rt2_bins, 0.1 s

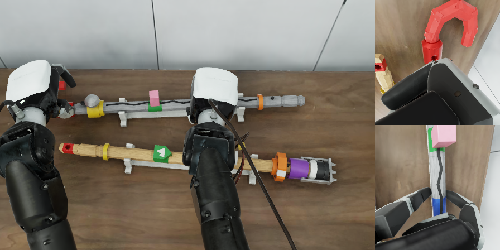R 614 1 28, 15 15 -98, 99 2 15, 22, tips -1 136 179, -6 175 176, -16 123 109, -30 128 112, -51 130 118. L 601 241 82, 20 -42 -88, 98 9 18, 41, tips 49 131 169, 46 190 164, 39 129 100, 54 130 101, 76 130 103. Camera 150 8 844, 46 0 -89, 1 -100 0

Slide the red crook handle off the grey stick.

0 128 128 128 128 128 128 255 128 128 128 128 128 128 128 128 128 128 128 128 128 128 128 128 134 124 128 129 126 131 128 128 128 128 128 128 128 128 128 128 128 128 128 128 128
